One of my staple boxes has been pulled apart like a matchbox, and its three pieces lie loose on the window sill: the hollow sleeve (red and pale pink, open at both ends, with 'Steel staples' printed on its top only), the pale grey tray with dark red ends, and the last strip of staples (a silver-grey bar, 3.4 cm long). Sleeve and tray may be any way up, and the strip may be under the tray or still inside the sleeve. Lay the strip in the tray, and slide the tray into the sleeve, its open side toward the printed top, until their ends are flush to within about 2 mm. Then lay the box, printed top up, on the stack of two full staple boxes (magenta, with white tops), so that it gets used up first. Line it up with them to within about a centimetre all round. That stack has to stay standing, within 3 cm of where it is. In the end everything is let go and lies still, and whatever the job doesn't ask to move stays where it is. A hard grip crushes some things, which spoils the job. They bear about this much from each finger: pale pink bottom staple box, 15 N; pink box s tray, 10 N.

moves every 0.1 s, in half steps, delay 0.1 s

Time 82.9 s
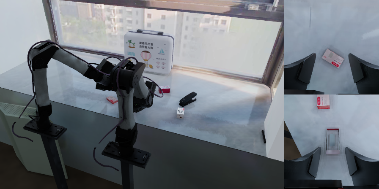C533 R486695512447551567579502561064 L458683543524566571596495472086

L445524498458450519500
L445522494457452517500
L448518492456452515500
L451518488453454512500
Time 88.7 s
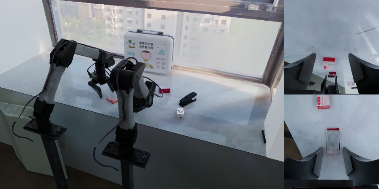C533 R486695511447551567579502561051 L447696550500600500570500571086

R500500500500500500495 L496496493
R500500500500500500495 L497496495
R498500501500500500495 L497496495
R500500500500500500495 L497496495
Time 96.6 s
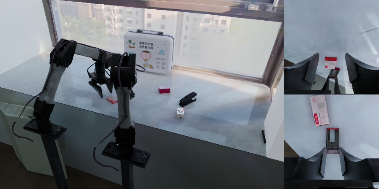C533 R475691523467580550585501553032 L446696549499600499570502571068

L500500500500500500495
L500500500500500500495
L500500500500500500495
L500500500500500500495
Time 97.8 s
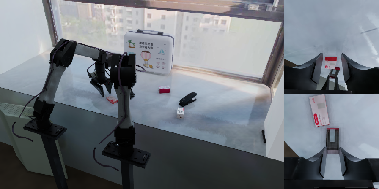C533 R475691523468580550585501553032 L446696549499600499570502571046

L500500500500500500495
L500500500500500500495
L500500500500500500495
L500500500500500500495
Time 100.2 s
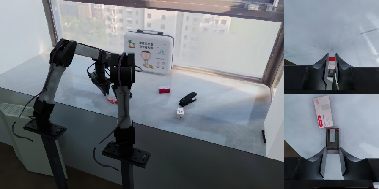C533 R472692522469581549585501552032 L446696549499600499570502571016

R485502495
R485502495498496501500
R485502495
R484500496500496500500
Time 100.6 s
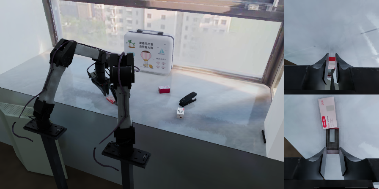C533 R469692522469582549585501553032 L446696549499600499570502571016

R481500495
R485500498501496502500
R489498502
R491496505504496502500
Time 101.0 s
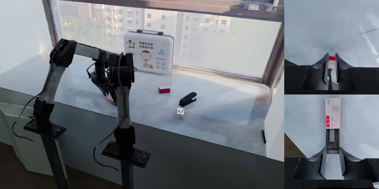C533 R467692521467582548583501555032 L446696549499600499570502571016

R491494508505496504500
R488492512508496505500
R487490513509494506500
R487492510506494506500
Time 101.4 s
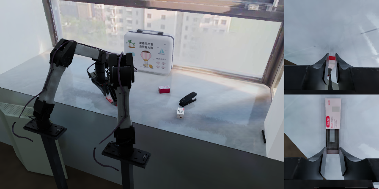C533 R466691522467581548583501556032 L446696549499600499570502571016

R488494507506494506500
R490494506505496504500
R491494505505496504500
R491496505503496505500
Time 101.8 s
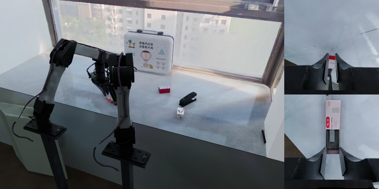C533 R466691523466580549583500556032 L446696549499600499570502571016

R491496505503496505500
R493496504503496505500
R493494504503496505500
R493494504503496505500
R493496504505496504500
R493494504504496502500
R493496504504496502500
R493496504
R493496504
R493496504
R495496503
R495496503
R495496503
R495496503
R495496503
R495496503
R497498502
hold
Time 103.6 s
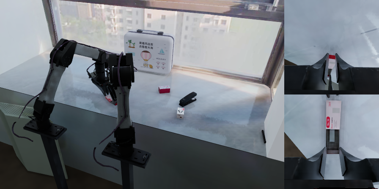C533 R465691523465579550582501557032 L446696549499600499570502571016

hold
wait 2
L503500498500508500500
R502502499499500498500 L505500497502518499500
L509500495503526498500
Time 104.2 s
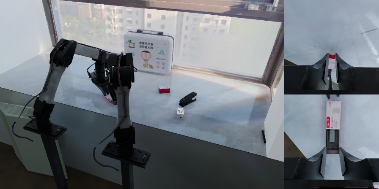C533 R465690523464579550582501557032 L446696549499600499571502570016

L511500495503530498500
R501508497 L514500496505532497500
R501514497499504498500 L518500496507532496500
R501514497 L520500497506526494500
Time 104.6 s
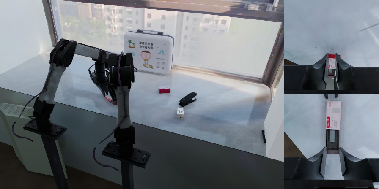C533 R465690523464579550582501557032 L445696548499600499579502562016

R501520495 L517502501506518494500
R504526491497506499500 L514500503504510495500
R504532488495508499500 L514500501503506498500
R506536487495508499500 L517500497
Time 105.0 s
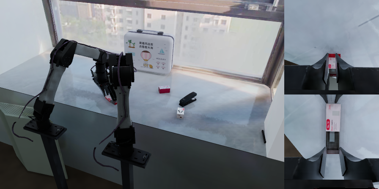C533 R464691524464578551582500558032 L446696548500600500583501555016

R506530487495508499500 L518500496
R506524487495508499500 L519500493
R504520488495508499500 L520500490
R504518488495508499500 L522500489
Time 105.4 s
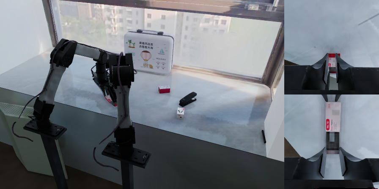C533 R464693524464578551582500557032 L446696548500600500584501555016

R504518488495508499500 L520500490
R504518488495506499500 L518500491
R503516489495506499500 L516500492
R503516489495506499500 L516500492
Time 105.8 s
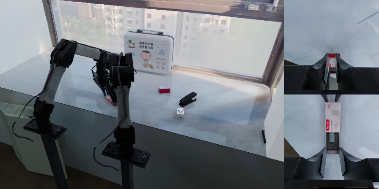C533 R464693524465578551582500557032 L447696547499600500584500554016

R503516489495506499500 L514500492
R503514489496504500500 L512502493
R501514490496504500500 L506502494
R503514489496504500500
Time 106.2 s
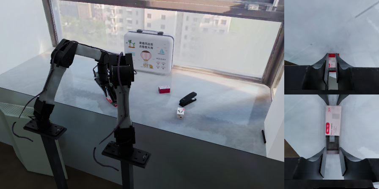C533 R465694524465579551583500556032 L449696546500600501585499553016

R503512489496504500500 L495502503
R503512489496504500500 L496502505
R503512489496504500500 L496502505
R503512489 L495502503
R503512489 L496502505
R504510491 L495502503
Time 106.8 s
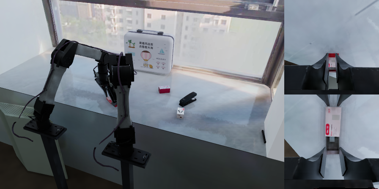C533 R464694524465578551583500556032 L450696546500600501585499552016

R502508492 L496502505
R503508493 L494502506
R503508493 L494502506
R503508493 L494502506
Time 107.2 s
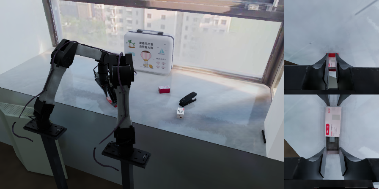C533 R464694524465578551583501555032 L450696546500600501585499553016

R503508493 L494502506
R503508493 L494504506
R503508493 L494502506
R503508493 L495502503
R503506493 L495502503
R503506493 L495502503
R503506493 L496502505
R503504493 L496502505
R503504493497502499513 L498502504
R503504493497502499513 L498502504
R502502496499500498510 L498502504
L498502504
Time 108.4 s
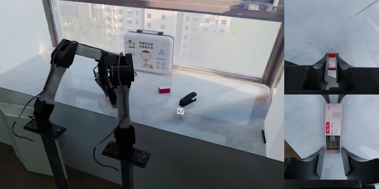C533 R465696522466579550584501555045 L450696546500600501585499553016

R501496502
R501496502
R509492492
R514490484503500501500
R517486478
R515486475
R517488478509500506500
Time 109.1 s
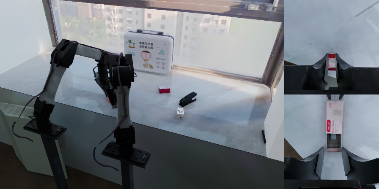C533 R465696521466579551584501555045 L449696546501600501585499553016

R516488481515500509500
R515488482516500511500
R512490486520500514500
R511492487522500517500
